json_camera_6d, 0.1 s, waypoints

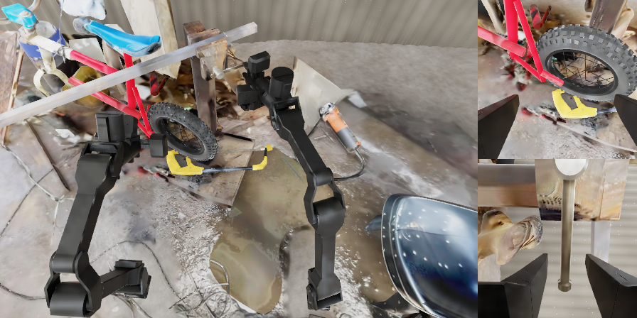R 21 -277 851, -51 -71 49, 0 -57 -82, 34. L -284 -61 800, 3 -33 94, 100 5 -1, 86. Camera 1003, 2 -54 -84
{"right": {"position": [0.021, -0.277, 0.851], "rotation": [-0.861, 0.418, -0.290, -0.001, -0.572, -0.820], "gripper": 0.034}, "left": {"position": [-0.284, -0.061, 0.800], "rotation": [0.038, -0.943, -0.330, 0.999, 0.046, -0.015], "gripper": 0.086}}

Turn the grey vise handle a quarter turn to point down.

{"right": {"position": [0.008, -0.297, 0.863], "rotation": [-0.862, 0.408, -0.299, 0.010, -0.576, -0.817], "gripper": 0.030}, "left": {"position": [-0.284, -0.061, 0.800], "rotation": [0.038, -0.943, -0.330, 0.999, 0.046, -0.015], "gripper": 0.086}}
